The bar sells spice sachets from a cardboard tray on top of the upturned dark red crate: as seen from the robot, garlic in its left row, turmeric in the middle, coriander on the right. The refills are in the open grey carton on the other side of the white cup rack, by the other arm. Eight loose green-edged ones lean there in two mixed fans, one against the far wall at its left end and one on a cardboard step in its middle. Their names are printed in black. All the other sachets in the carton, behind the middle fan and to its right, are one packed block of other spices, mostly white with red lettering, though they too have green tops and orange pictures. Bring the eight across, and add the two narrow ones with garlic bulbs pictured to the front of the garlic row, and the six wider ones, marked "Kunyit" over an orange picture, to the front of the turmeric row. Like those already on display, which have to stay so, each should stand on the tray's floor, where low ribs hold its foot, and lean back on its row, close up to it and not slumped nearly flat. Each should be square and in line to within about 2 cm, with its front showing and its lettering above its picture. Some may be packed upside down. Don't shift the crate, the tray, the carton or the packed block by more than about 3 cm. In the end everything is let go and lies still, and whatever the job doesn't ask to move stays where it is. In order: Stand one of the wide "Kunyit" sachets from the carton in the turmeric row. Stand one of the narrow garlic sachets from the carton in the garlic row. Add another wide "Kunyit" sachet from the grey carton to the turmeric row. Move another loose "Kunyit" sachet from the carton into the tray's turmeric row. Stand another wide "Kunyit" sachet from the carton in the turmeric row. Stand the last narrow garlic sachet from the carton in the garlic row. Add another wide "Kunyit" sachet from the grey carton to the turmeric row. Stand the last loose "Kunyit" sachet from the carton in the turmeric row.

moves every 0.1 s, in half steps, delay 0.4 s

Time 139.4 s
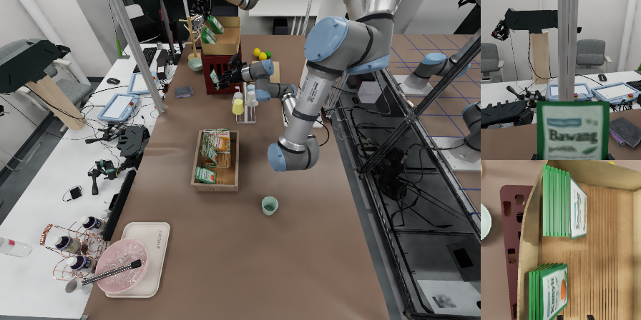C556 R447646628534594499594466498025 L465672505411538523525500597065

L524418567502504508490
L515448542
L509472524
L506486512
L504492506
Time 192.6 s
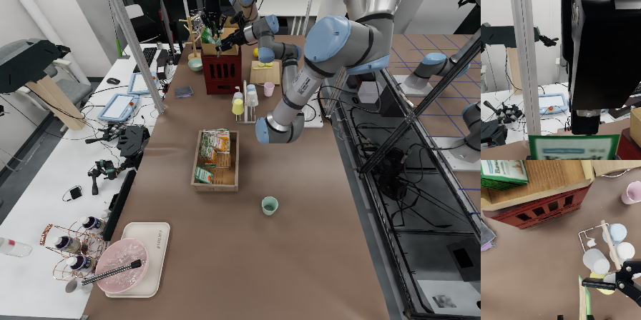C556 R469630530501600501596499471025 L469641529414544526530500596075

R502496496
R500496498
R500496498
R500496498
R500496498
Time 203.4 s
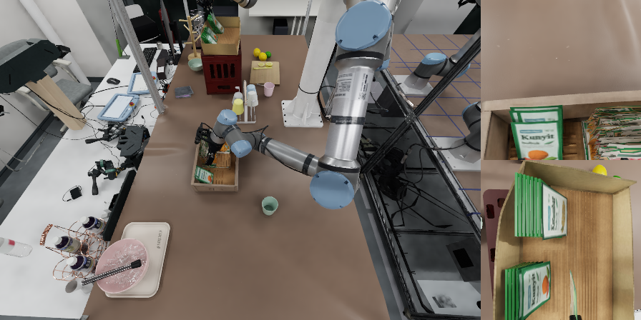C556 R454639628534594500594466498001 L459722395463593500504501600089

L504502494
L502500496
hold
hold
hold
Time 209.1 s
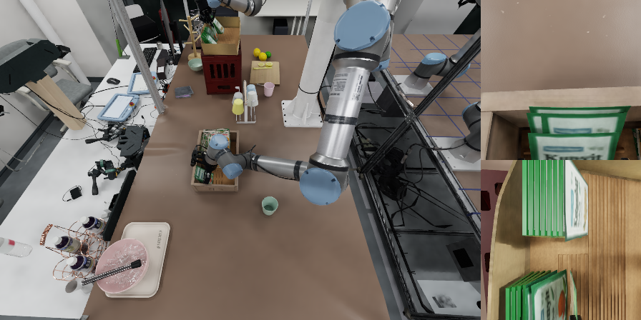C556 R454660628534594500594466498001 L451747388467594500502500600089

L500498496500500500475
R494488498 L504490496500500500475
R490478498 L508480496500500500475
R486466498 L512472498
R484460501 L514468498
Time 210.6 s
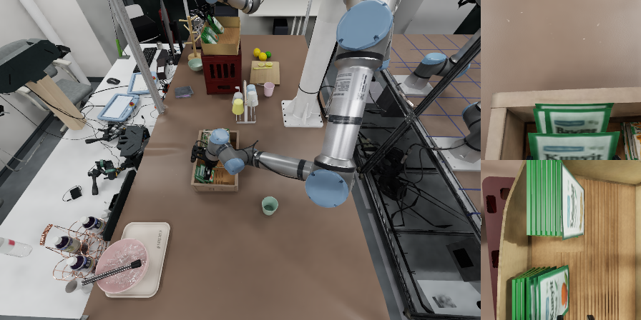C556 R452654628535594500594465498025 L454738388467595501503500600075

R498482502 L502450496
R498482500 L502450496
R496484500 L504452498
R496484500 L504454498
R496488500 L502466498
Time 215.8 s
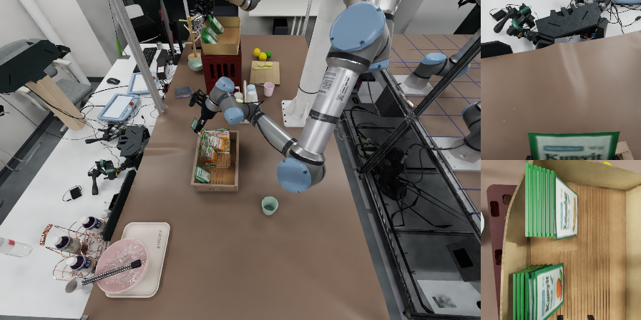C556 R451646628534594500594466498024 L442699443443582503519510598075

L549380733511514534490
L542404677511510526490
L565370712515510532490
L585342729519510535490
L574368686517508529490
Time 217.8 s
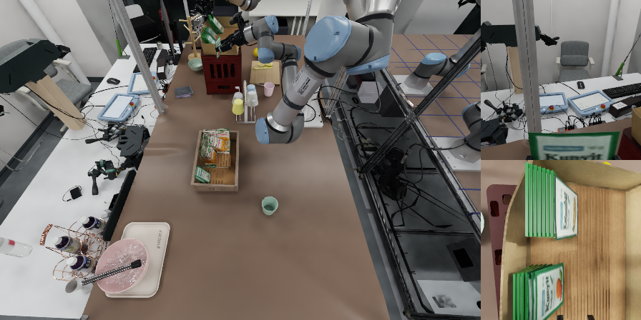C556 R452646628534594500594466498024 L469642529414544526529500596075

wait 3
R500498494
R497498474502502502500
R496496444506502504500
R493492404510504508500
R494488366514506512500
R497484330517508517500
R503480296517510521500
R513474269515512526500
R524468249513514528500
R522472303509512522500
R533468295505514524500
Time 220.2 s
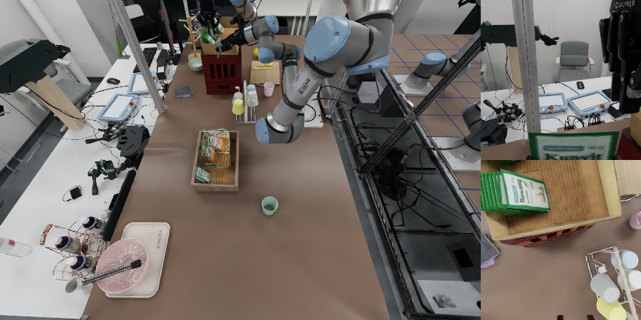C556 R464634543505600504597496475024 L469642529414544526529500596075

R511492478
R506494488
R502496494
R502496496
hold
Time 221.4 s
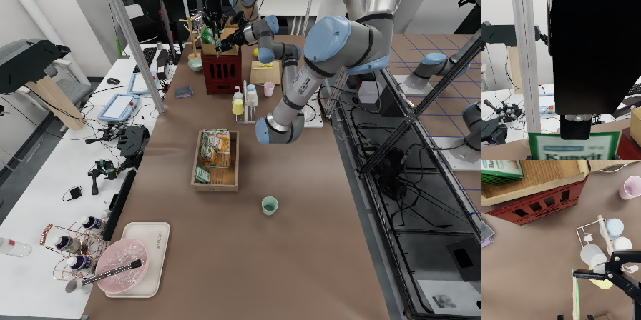C556 R470630529501600500596499471024 L469642529414544526529500596075

R500516500
R500510500500500502475
R500506500500500502475
R498504500500500502475
R498502502
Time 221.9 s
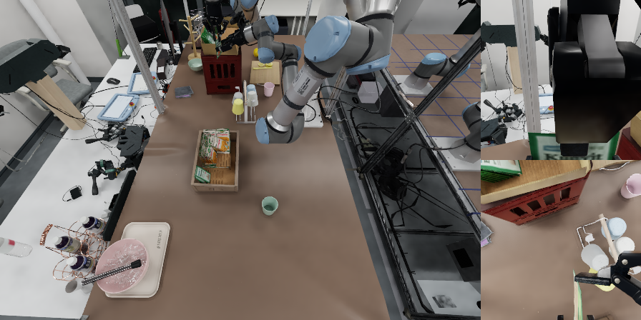C556 R470635529501600500596499471024 L469642529414544526529500596075

R498502502500500500488
R496500506
R496500506 L502500502500500500514
R496500506 L502500502500500500514
R496500506 L502500502500500500514
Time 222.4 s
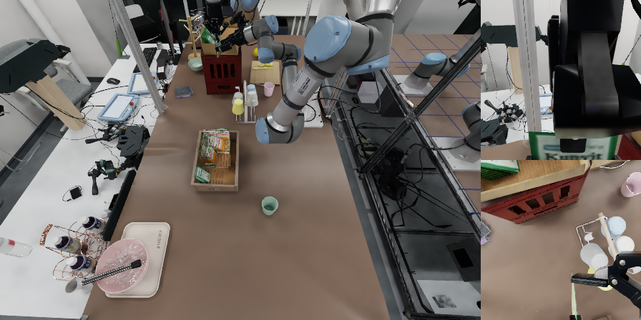C556 R471636528500600500596499471002 L469642529414544526529500596075

R496500506 L502500502500500500514
R494488506 L506494502500500500512
R492476504 L508486502
R490466504 L510478500
R488456502 L512474500
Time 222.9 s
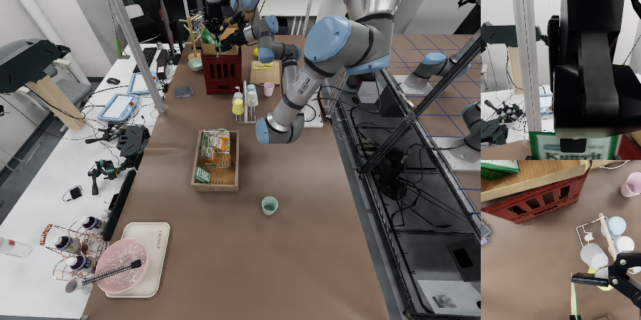C556 R471636528500600500596500471001 L469642529414544526529500596082

R488452502 L512472498
R490462502 L510478498
R494472500 L506484500
R496484500 L504490500
R498490500 L502496502
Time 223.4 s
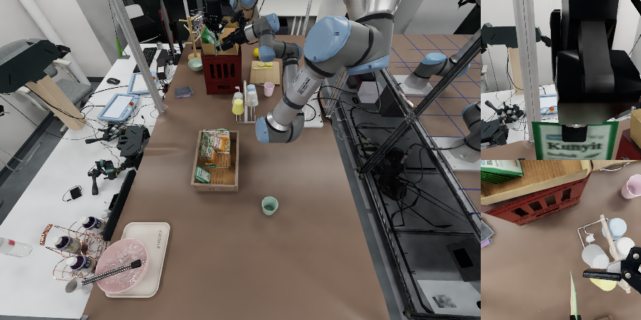C556 R470633529500600500596500471001 L470640529414544526529500596089

R498494500 L502498502
R500496500
R500496498
hold
R500496498
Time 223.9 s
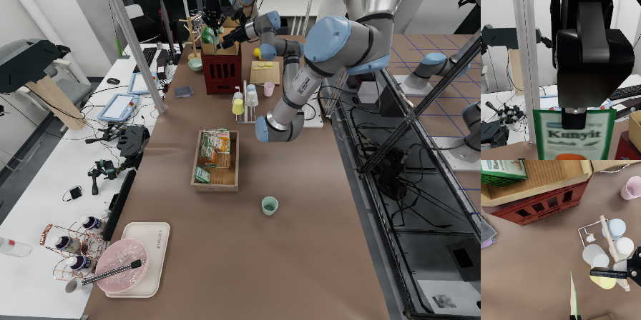C556 R469629530500600500596500471001 L471637529414544526529500596089

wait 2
R496500506
R487506526502496498498
R476514559506494494498
R461524597510490490498
R448534640512486486498
R440538676511484482498
R437540708511482478498
R437540734509480474498
R444536754505480472498
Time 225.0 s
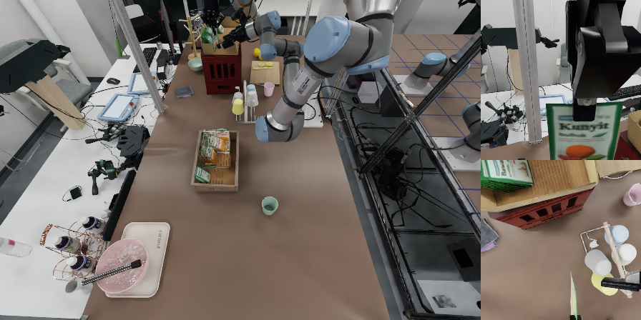C556 R466630535502600502596499473001 L471637529414544526529500596089

R460528701503486478498
R469524707499486476498
R477520713495486476498
R483518729491486474498
R491514734487486474498
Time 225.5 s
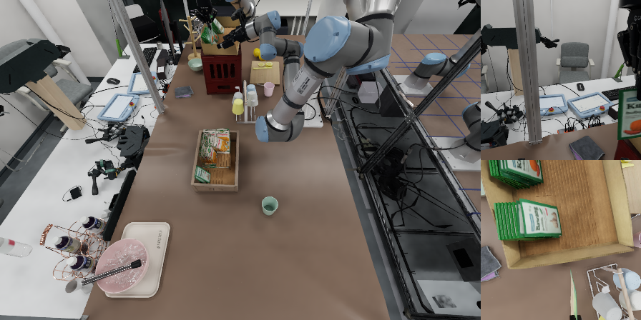C556 R457635566513599508598489482001 L471637529414544526529500596089

R499510728485488476498
R507508710483488479498
R512506682483490483498
R515504648484492487498
R513504608488496490498
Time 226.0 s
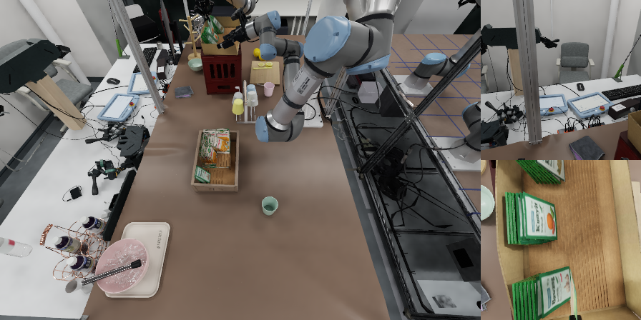C556 R453638602526596507596475491001 L471637529414544526529500596089

R510502570492498492498
R505502542494500496498
R503502524
R502502512
R500502508
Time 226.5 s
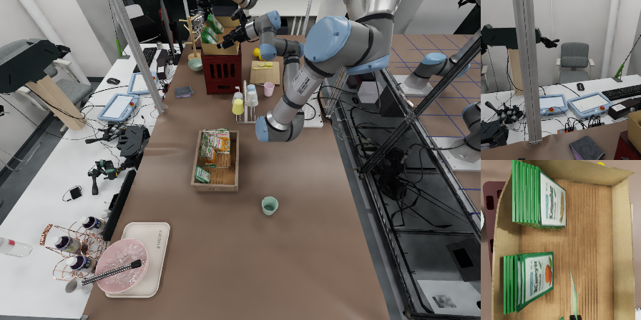C556 R455638625533594500594467498001 L471637529414544526529500596089

R500502506
R500502504
R500504504
R502504504
R502504502
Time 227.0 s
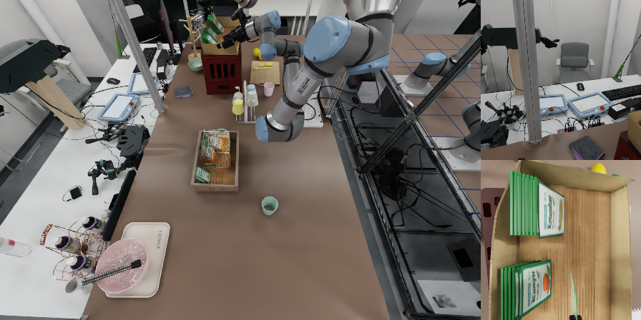C556 R455638627534594499594466498001 L471637529414544526529500596089

R500502502
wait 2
L494512492498500498500
L477548469496500494500
L450602432490500488500
L420664378485498478500
L396722313481494469500
L413688337485494472500
L405716277483490467500
L432658326487492474500
L428688256487488466500
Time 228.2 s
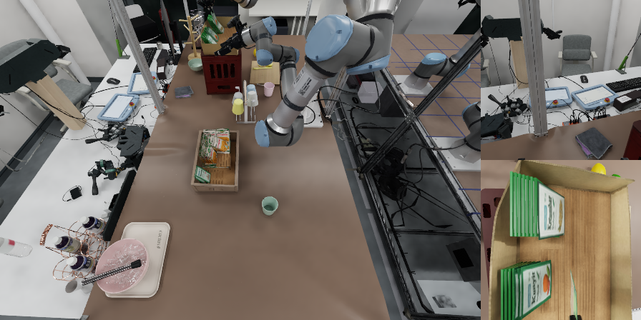C556 R455638628534594499594466498001 L466648522416549524529502596089

L448642308491490474500
L449674229491486466500
L465630285493488474500
L477656209493482464500
L487616270495486472500
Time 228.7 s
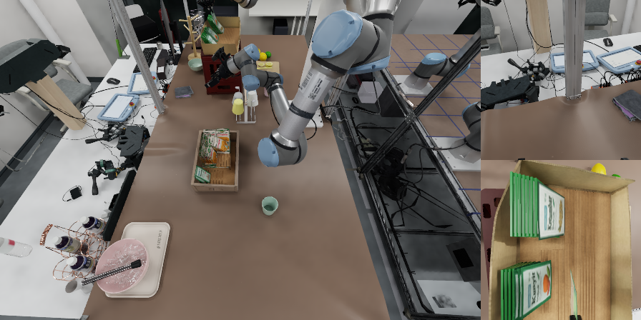C556 R455638628534594499594466498001 L453677492424563517526505597089

L505632204497480464500
L511598270499484472500
L533608215501480466500
L531578283501484474500
L554582244503480470500
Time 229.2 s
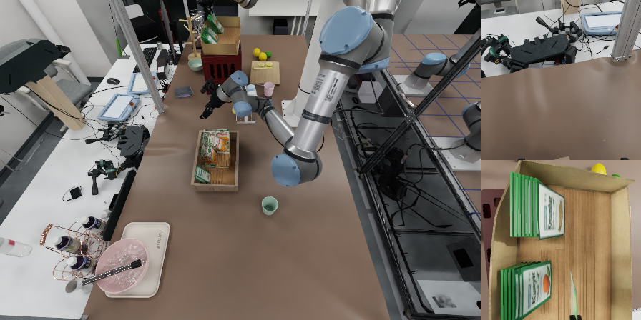C556 R455638628534594499594466498001 L447701452435576508519506598089

L546560308501486478500
L563560288503484476500
L572554298505484478500
L566544326505484480500
L550530374504488486500
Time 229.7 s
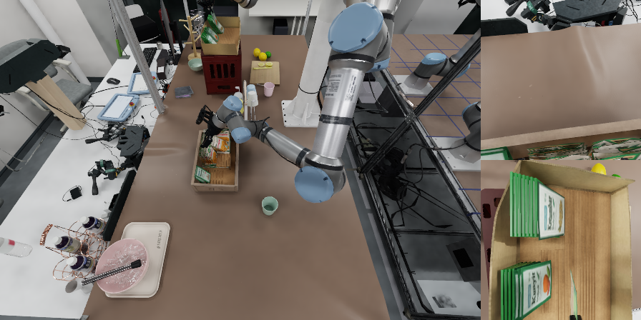C556 R455638628534594499594466498001 L451714418446584503511503599089

L532518423502492490500
L517510459502496494500
L509506480
L504504490
L502502494
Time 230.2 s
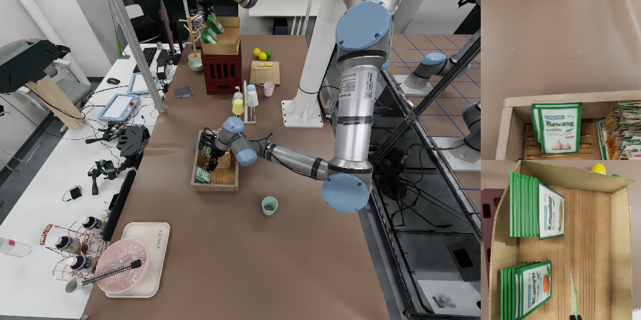C556 R455638628534594499594466498001 L460721389456590501503500600089

hold
hold
hold
hold
hold
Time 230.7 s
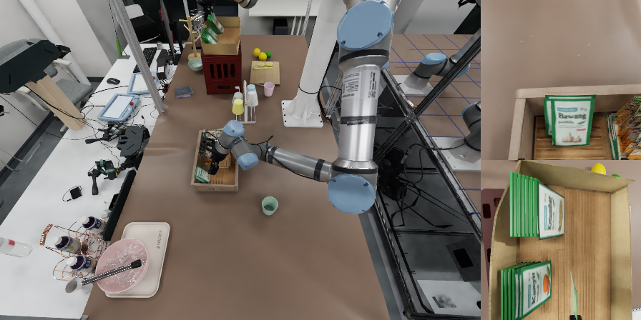C556 R455638628534594499594466498001 L461722387457590502503499600089

hold
R502508500 L494512502498500502491
R502516500 L490522504498500502491
R504524500 L484532507498500502491
R504532498 L480538511
R504536496 L478540511
R504534496 L478538511
R504534496 L478538511
R504534498 L478540511
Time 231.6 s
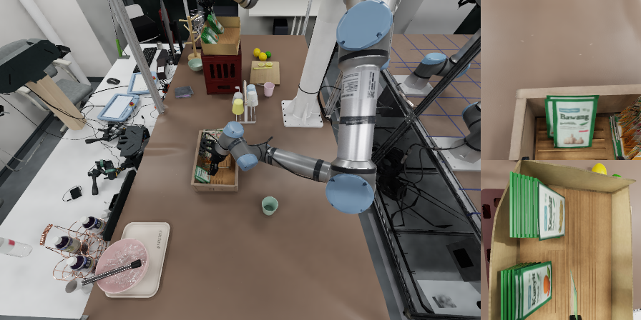C556 R455640628534594499594466498001 L460724387457590501502500600081

R504536498 L478542511
R504536498 L478542509500498502500
R504536498 L478540509
R504534496 L480538509
R502526496 L484530509
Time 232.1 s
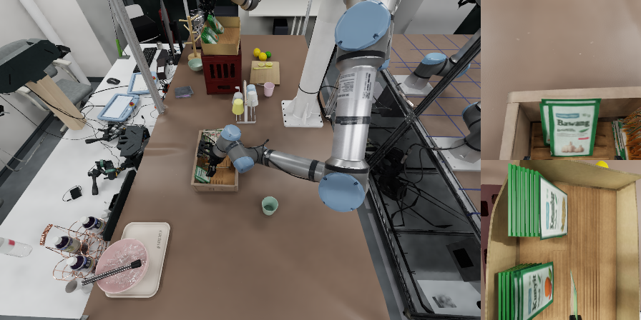C556 R456645628534594499594466498001 L457730388457590501502501600079

R500526498 L486528506
R500528498 L486526506
R498530498 L486524504
R498530498 L488524504
R498528498 L488522504
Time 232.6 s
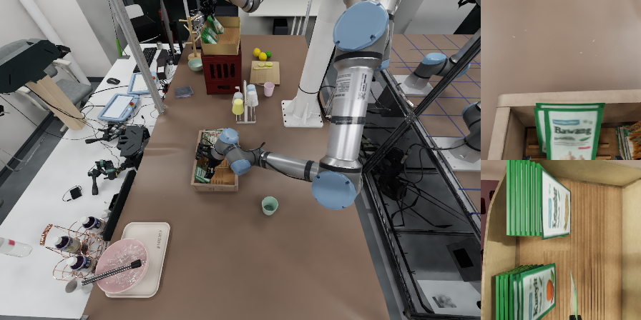C556 R456649627534594499594466498001 L454735389456590500502501600079

R498526498 L490520504
R498524498 L490518504
R498524500 L492518504
R498522500 L492516504
R500520500 L492514504
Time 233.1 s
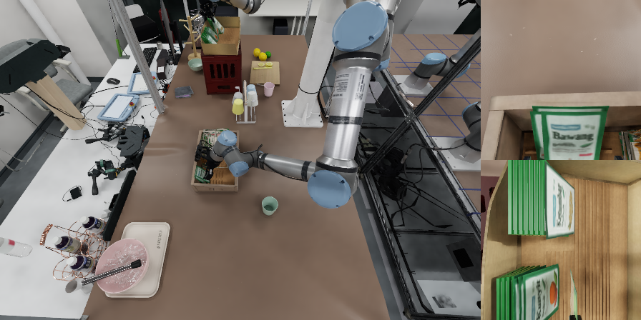C556 R456652627534594499594466498001 L452739389456590500501501600079

R500518500 L494512504
R500516498 L494512502
R500516498 L494510502
R500514498 L496510502
R500514500 L496508504
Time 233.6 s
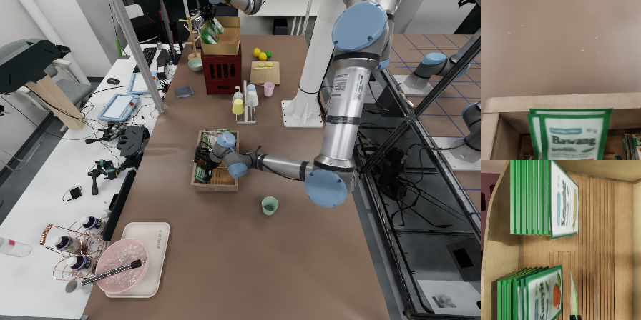C556 R455655627534594499594466498001 L451742389456590500501501600079

R500514500 L496508504
R500514500 L496508504
R500512500 L496508504
R500512498 L496508504
R500512498 L496508504
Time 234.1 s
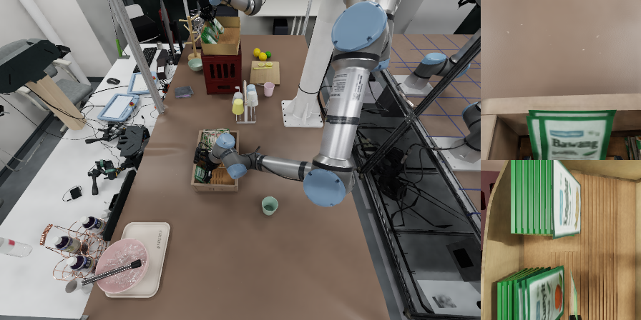C556 R455657627534594499594466498001 L450743389456590500501501600079

R500512498 L496508504
R500514500 L496508504
R500514500 L496508504
R500512500 L496506504
R500510500 L498504504
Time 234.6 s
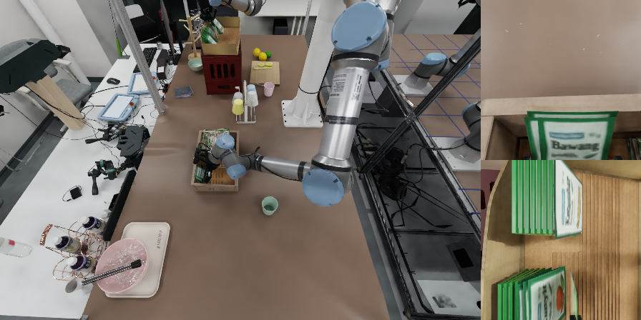C556 R455658627534594499594466498001 L450744389456590500501501600079

R500506498 L498502504
R500506498
R500504498
hold
hold
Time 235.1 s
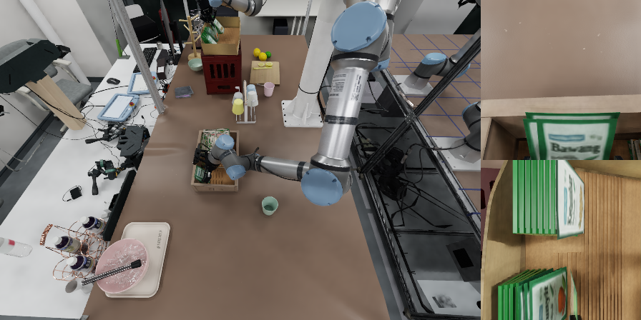C556 R455659627534594499594466498001 L449745389456590500501501600079

hold
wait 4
R500500500500500500523 L500500500500500500470
R500500500500500500523 L500500500500500500470
R500500500500500500523 L500500500500500500470
R500500500500500500523
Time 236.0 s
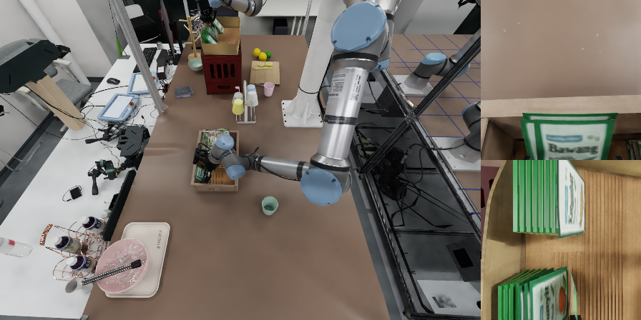C556 R455660627534594499594466498001 L449745389456590500502501600079

R500500500500500500512 L500500498500500500482
L500500498500500500485
R496488500 L506492498500500500485
R492478500 L510484500500500500485
R488466500 L516476499
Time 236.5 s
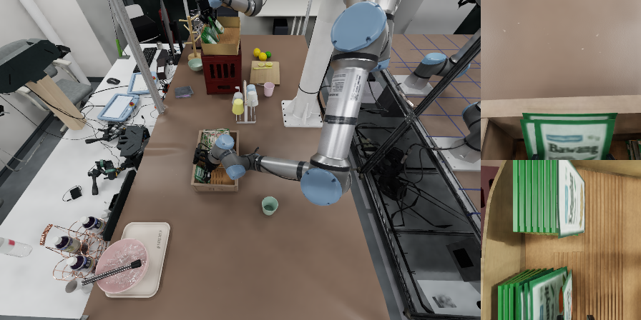C556 R455660627534594499594466498024 L449745389456590500502500600065

R486460502 L518472497
R488464502 L514464498
R492470502 L510460498
R494476502 L506454498
R496478502 L504452498
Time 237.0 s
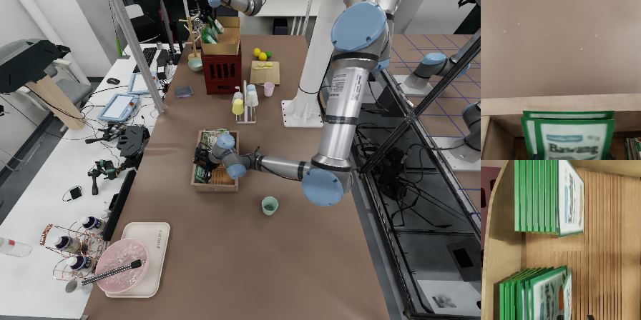C556 R455658627534594499594466498024 L450744390456590500502500600065

R498480502 L504450496
R498482502 L502450496
R498482502 L502450496
R498486502 L502458498
R498484502 L502458498
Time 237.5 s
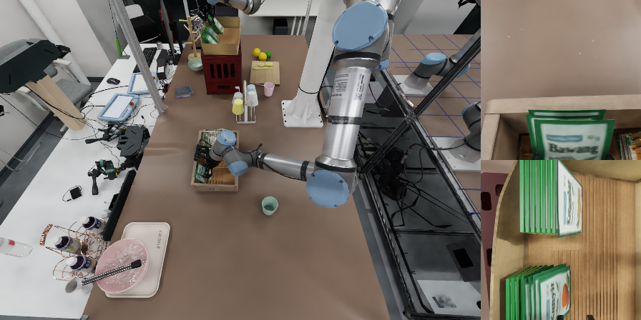C556 R453654627534594499594466498024 L452738390456590500502500600065

R498484502 L502456498
R498484502 L502454498
R498484502 L502452498
R498484502 L502450498
R498484502 L502450498
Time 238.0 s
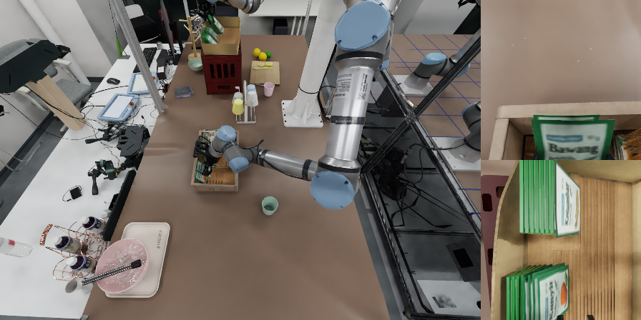C556 R453653627534594499594466498024 L452731390456590500502500600065

R500484502 L502452498
R500484502 L502458498
R500486502 L502460496
R498486502 L502464496
R498486500 L502466496
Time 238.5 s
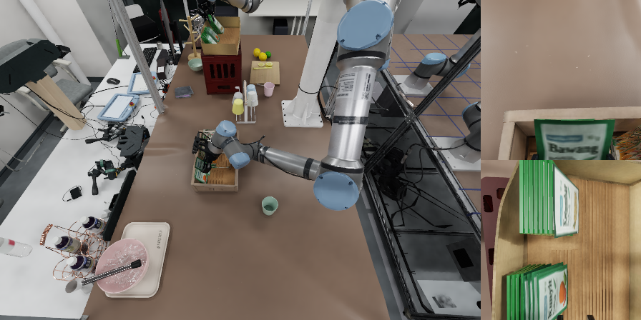C556 R453651627534594499594466498024 L452724390456590500502500600065

R498488500 L502468498
R498488502 L502470498
R498488502 L502472498
R500490502 L502474498
R500490502 L502476498
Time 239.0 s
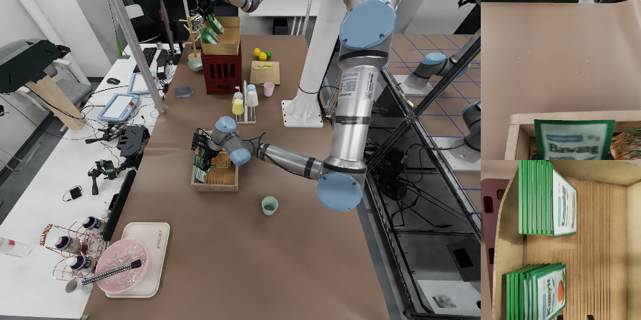C556 R453649627534594499594466498024 L452718390456590500502500600065

R500490502 L502480498
R498490502 L502482498
R498492502 L502484498
R498492502 L502484498
R498492502 L500486498
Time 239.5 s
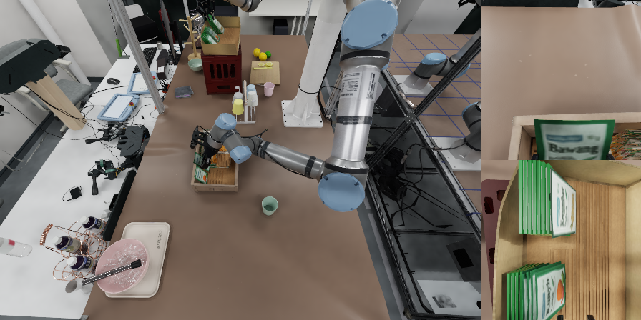C556 R453648627534594499594466498024 L452714390456590500502500600065

R500492502 L500486498
R500492500 L500488498
R500494500 L500488498
R500494500 L500490498
R498494502 L502490498
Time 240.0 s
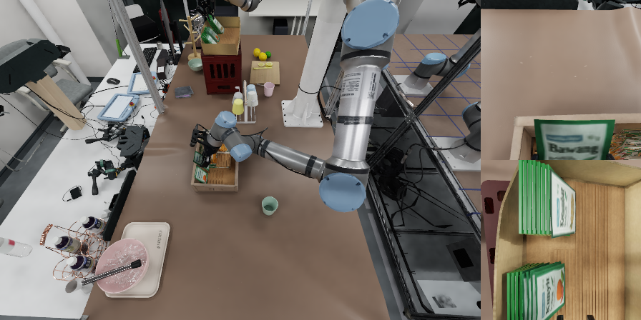C556 R453648627534594499594466498024 L453712390456590500502500600065

R498494502 L502490498
R498494502 L502490498
R498494502 L502490498
R500494502 L500490498
R500494502 L500490498
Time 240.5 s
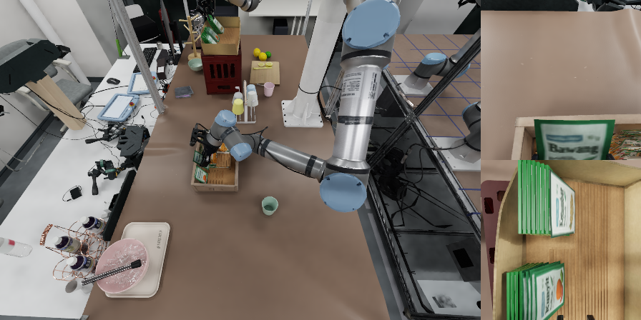C556 R453647627534594499594466498024 L453711390456590500502500600065

R500496500 L500490498
L500492498
L500494498
L500496498
hold
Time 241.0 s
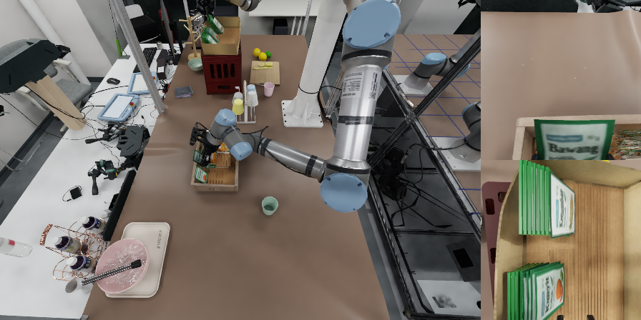C556 R453646627534594499594466498024 L453710389456590500502500600065

hold
L494496512500502502490
L482490551498506506490
L462480611494510514490
L444466686493518522490
L436448764491524532490
L449454726493520526490
L459436777495522534490
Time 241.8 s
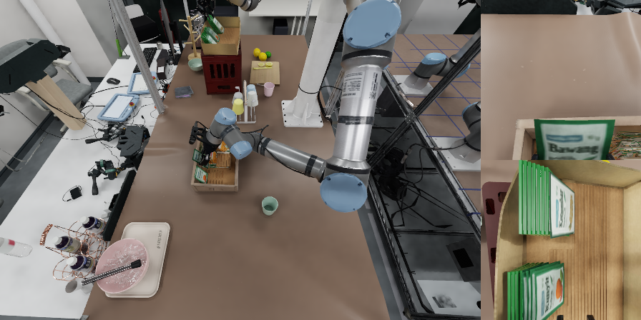C556 R453646627534594499594466498024 L451708392454589500503501600065

L475450711497516524490
L487424769499520532490
L497440708501516524490
L513408772503520534490
L517426712503514526490
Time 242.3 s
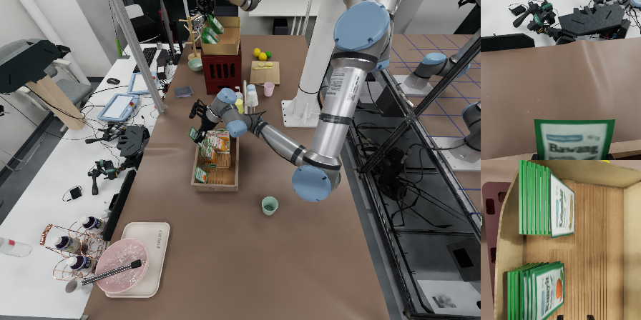C556 R453646627534594499594466498024 L443702423443582502512506599065

L539392769507518534490
L535414707507512526490
L560378752511514532490
L552404692509510524490
L575370728513512530490
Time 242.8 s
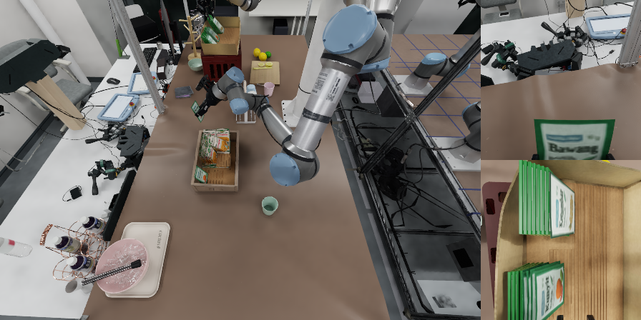C556 R453646627534594499594466498024 L443691459432573508520508598065

L561398670511508522490
L584368695515508526490
L598350699519508527490
L583376657515506522490
L589368649517506521490
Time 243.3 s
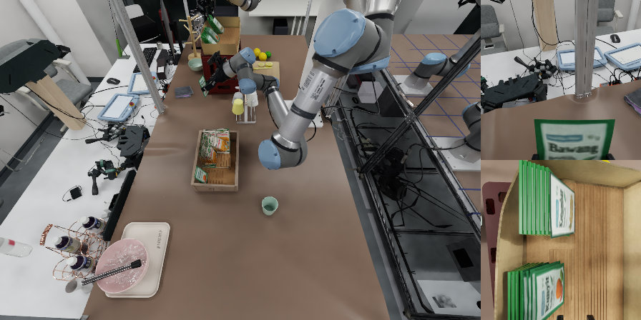C556 R453646627534594499594466498024 L451673496422560517526507596065

L582380623515504520490
L569400596513502516490
L548430566510502512490
L531456539506500506490
L517478521
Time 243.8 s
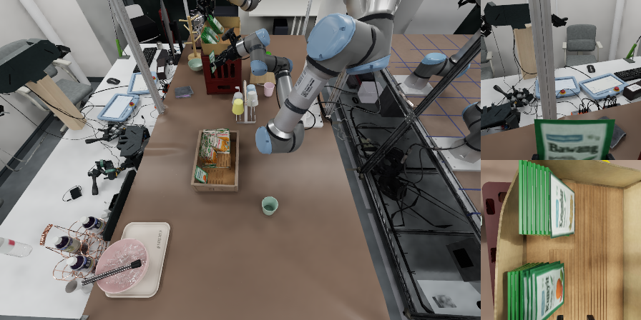C556 R453646627534594499594466498024 L464654521416549524529503596065

L510488512
L506494508
L504498504
L502500504
hold
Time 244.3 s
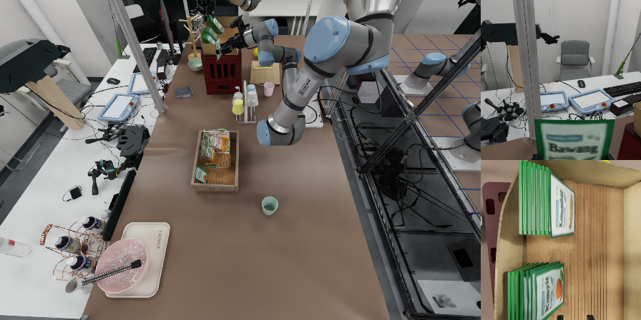C556 R453646627534594499594466498024 L469645528414544526529501596065

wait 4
R500500494
R497498474504500502500
R494496444508502504500
R493492406512504508500
R492488368514506512500
R495484332517508517500
R500478300517510521500
R509472272515512526500
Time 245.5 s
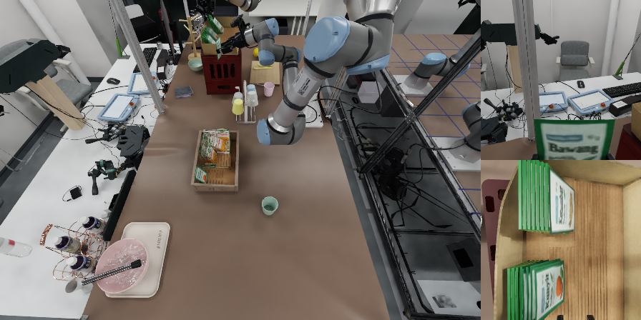C556 R453646625534594500594466497024 L470645529414544526529500596065

R520468249513514528500
R520472303509512522500
R529468295505514524500
R539462289501514524500
R551456270497518526500
